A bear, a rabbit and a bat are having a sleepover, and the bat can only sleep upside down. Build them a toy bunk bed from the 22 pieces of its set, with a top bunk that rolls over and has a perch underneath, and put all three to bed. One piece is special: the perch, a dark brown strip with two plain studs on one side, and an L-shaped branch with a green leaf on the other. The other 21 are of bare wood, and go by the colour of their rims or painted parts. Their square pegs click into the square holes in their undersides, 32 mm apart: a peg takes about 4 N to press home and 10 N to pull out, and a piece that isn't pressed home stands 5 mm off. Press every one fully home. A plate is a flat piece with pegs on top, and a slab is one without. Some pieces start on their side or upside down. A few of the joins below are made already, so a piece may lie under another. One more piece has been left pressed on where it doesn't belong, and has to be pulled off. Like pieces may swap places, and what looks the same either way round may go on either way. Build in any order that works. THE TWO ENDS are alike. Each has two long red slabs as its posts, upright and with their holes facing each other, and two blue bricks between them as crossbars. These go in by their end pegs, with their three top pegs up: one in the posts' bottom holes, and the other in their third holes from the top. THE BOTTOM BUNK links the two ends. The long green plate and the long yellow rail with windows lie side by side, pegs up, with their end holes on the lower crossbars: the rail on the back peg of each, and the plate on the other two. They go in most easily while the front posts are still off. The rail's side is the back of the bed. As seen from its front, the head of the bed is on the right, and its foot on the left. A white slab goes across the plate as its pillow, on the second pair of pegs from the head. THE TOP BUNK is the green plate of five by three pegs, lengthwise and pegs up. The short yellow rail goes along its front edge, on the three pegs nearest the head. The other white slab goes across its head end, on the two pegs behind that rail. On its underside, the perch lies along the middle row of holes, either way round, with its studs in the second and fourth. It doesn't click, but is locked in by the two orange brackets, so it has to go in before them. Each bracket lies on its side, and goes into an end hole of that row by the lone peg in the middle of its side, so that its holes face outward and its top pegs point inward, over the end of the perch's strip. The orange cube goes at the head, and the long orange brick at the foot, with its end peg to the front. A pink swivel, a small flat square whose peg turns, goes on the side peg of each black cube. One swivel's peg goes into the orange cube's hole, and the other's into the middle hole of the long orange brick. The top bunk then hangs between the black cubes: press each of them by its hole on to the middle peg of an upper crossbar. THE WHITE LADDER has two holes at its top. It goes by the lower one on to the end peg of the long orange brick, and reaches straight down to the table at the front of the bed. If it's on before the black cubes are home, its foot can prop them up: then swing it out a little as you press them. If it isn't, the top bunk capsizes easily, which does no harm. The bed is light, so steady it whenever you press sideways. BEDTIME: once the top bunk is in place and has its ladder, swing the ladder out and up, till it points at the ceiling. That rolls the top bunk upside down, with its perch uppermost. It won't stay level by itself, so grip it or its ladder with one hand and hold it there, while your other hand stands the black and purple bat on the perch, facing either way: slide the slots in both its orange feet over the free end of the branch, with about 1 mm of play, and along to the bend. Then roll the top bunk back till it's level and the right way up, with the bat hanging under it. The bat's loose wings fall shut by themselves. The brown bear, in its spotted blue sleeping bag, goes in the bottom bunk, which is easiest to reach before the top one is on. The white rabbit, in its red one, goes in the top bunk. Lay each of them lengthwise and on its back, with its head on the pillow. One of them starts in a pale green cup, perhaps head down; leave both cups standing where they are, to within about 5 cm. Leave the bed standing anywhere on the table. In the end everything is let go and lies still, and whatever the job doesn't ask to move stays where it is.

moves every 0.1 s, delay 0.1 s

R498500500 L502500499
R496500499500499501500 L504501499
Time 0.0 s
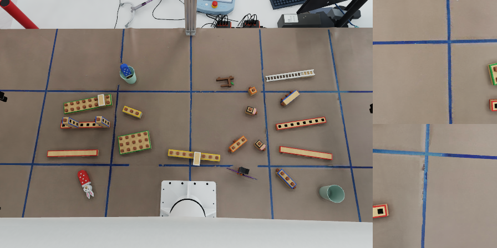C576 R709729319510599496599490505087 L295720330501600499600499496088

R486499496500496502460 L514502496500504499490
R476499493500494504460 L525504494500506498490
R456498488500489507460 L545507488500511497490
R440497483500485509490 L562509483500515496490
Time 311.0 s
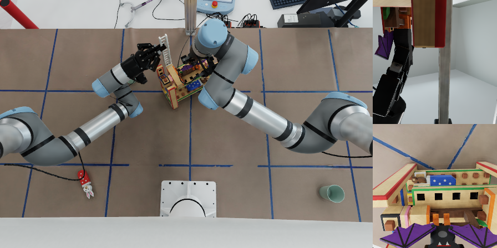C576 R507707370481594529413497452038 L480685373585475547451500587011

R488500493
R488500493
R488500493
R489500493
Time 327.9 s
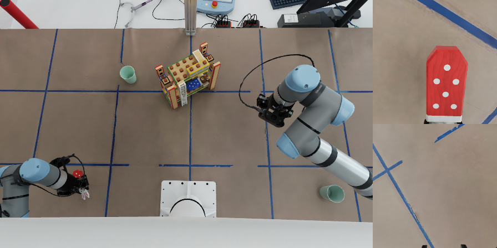C576 R583718314500600500414500551044 L380761234514595474588500548035

L501465500
L501475500
L501484500
L501491500
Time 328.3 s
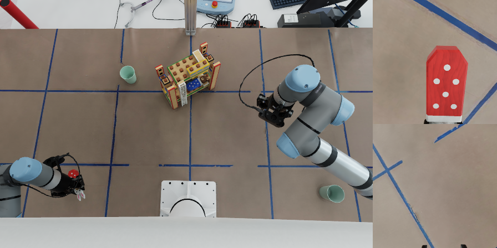C576 R583718314500600500414500551044 L380752234514595474588500548035

L501495500
L501497500
hold
hold
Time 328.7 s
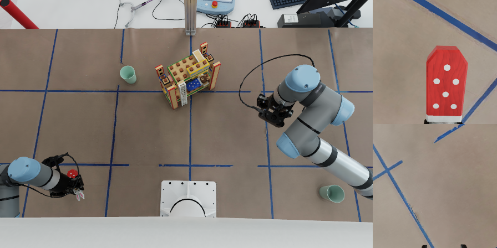C576 R583718314500600500414500551044 L380750234514595474588500548035

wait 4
L501500501
L502499503500499500490
L508495511501496500490
L515491519501494501490
L528483535501489501490
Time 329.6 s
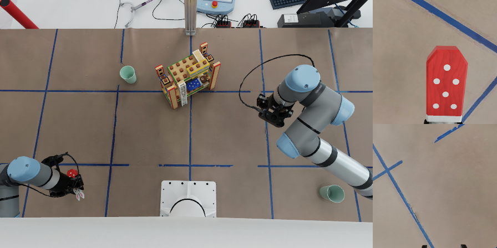C576 R583718314500600500414500551044 L381749235514595474587500549035

L539477548502485502490
L551470561502481502490
L559465571502479503490
L565461577502477503490
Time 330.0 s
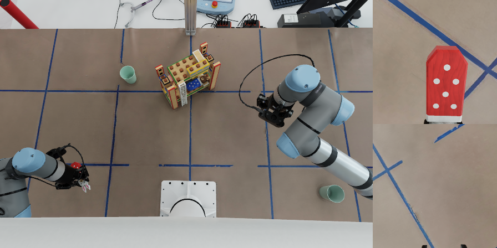C576 R583718314500600500414500551044 L389745245516596477581501558035

L568459581502477503490
L570458583502476502490
L572458583502476502490
L573458583502476502490
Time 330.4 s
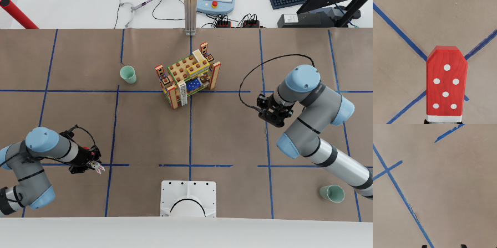C576 R583718314500600500414500551044 L405736264517597482569502573035

L573458583502477501490
L574458583501477501490
L573459583501477501490
L574460583501476501490
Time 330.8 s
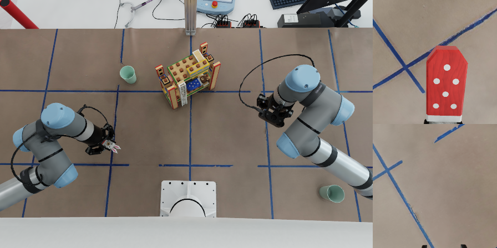C576 R583718314500600500414500551044 L423726284519597487553501585035

L575460583501476501490
L575461583501476500490
L576462583501476500490
L576463582501476500490
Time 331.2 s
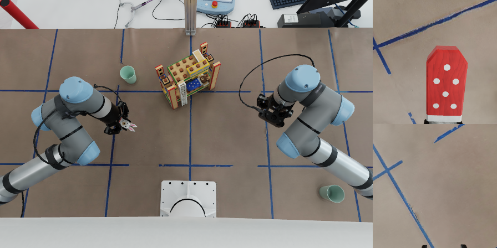C576 R583718314500600500414500551044 L441717304520598491535501594035

L577463582501475500490
L577464582501475499490
L578465582501475499490
L578467582501474498490
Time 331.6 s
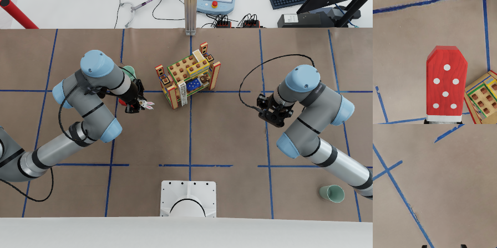C576 R583718314500600500414500551044 L459709323522598496515500599035

L578468582501474498490
L579470582501474498490
L580471582501473498490
L580475582501473497490
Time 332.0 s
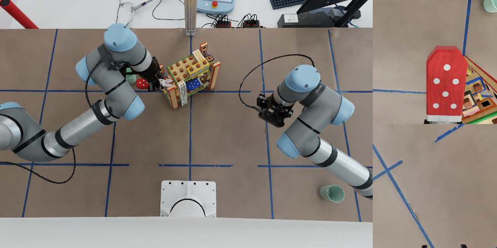C576 R583718314500600500414500551044 L478702343523597502494499600035

L581478581501472496490
L579485578501472496490
L577492575501472495490
L566506563501475496490
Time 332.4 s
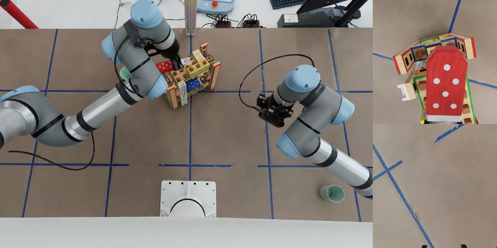C576 R583718314500600500414500551044 L497697362525597508471499596035

L556518553501478496490
L540526535501484497490
L527531521501490498490
L516526511500494499490
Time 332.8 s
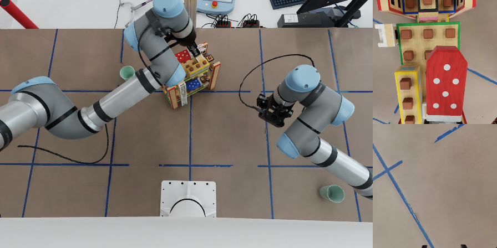C576 R583718314500600500414500551044 L511700375525596514453500589035

L510520505
L506513502
L504507500
L504504500
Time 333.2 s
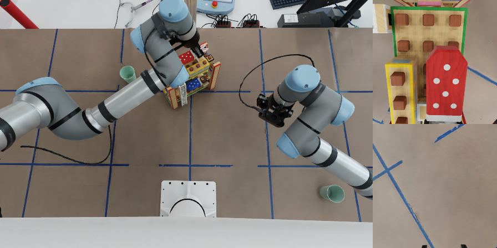C576 R583718314500600500414500551044 L513706377525596515450500587035

L503502499
L503501499
L503500499
L503500499
L503500499
L503500499
L502499499
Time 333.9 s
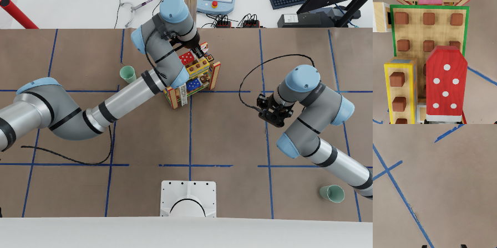C576 R583718314500600500414500551044 L513707377525596515450500587035

L501499500
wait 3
L500501500
L500502500
L500504500501501499490
L500507500
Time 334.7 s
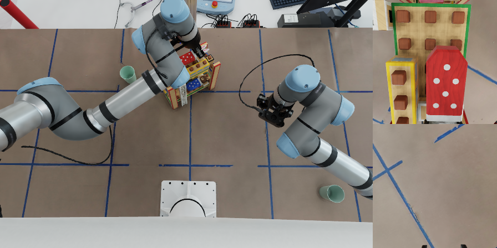C576 R583718314500600500414500551044 L514707377526596515450500587035

L499510500
L498513501
L497513501
L498512500
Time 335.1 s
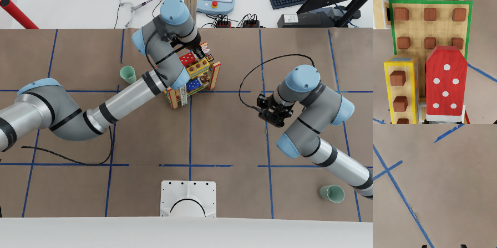C576 R583718314500600500414500551044 L515708377527595515451500587035

L498510500
L498508500
L497506500500500500514
L497504500500500500506
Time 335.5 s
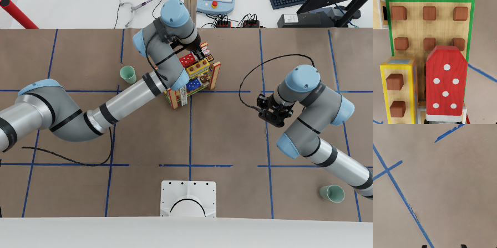C576 R583718314500600500414500551044 L515710377527595515451500587035

L497503500500500500506
L497503500500499500506
L498502500500499500505
L498502500
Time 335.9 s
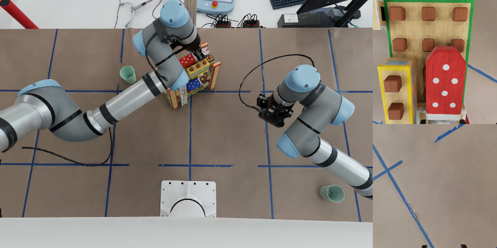C576 R583718314500600500414500551044 L514710377527595515451500587042

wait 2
L499500499
L499499499499500501500
L499493499
L499488500
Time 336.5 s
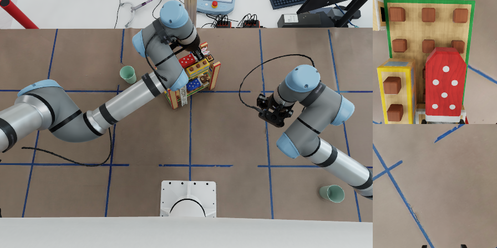C576 R583718314500600500414500551044 L514711377527595516450500587041

L501477500
L501466501
L498458500
L496452498
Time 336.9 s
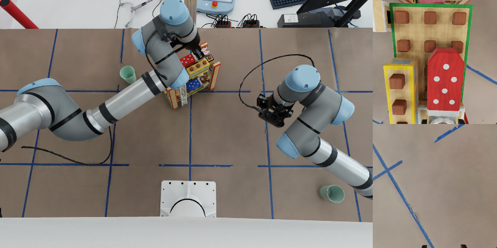C576 R583718314500600500414500551044 L514707377526595515450500587041

L482459487500501502500
L469468477499501503500
L452484462498501505500
L437500452497500506500
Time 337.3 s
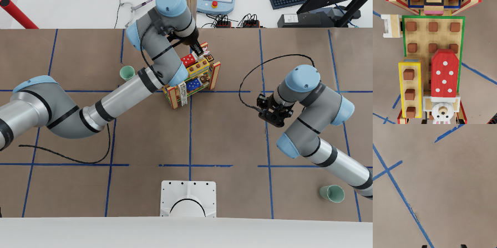C576 R583718314500600500414500551044 L511697374525596514451500587041

L427510443496500507500
L420517437496500508500
L416521433496500508500
L414524431496500509500
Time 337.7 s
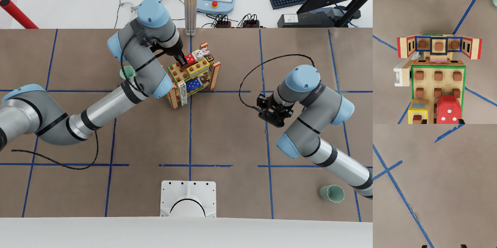C576 R583718314500600500414500551044 L494699362520597512451500587041

L412524431496501509500
L410525431495501509500
L409525433495501508500
L408525434495501508500
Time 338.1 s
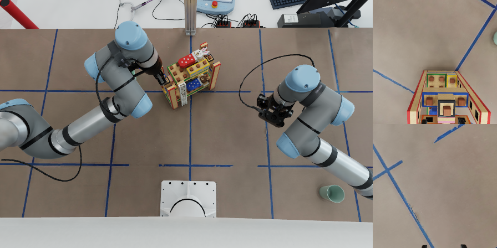C576 R583718314500600500414500551044 L473705345512599508451499587041

L407525436495500508500
L407525438495500508500
L410525443495500508500
L413525448495501507500
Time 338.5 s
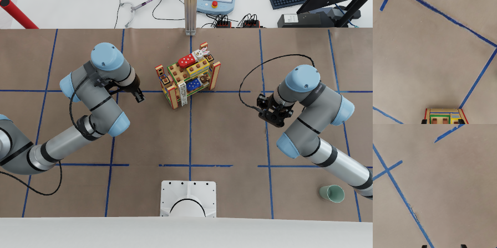C576 R583718314500600500414500551044 L450711330506600504451499587041

L426522458496501506500
L437519467497501504500
L456513477498500503500
L470509485
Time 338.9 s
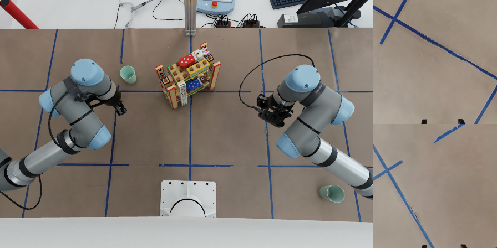C576 R583718314500600500414500551044 L432717320501600501452500588041

L483505492
L491502496
L496501498
L498500499
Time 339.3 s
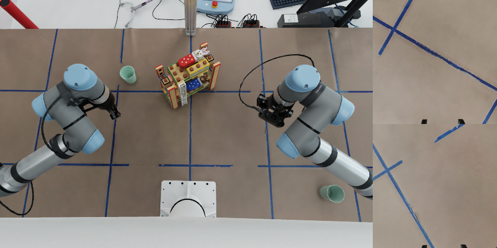C576 R583718314500600500414500551044 L426719317499600500451500587041

hold
hold
hold
hold
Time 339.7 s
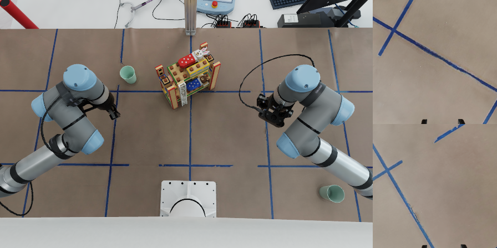C576 R583718314500600500414500551044 L426719317499600500451500587041

hold
hold
hold
hold
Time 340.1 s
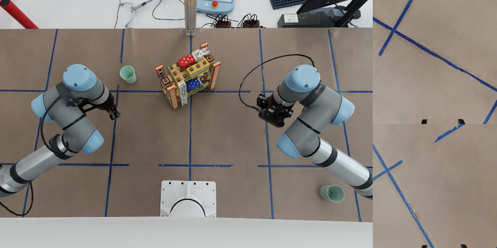C576 R583718314500600500414500551044 L426719317499600500451500587041

hold
hold
hold
hold
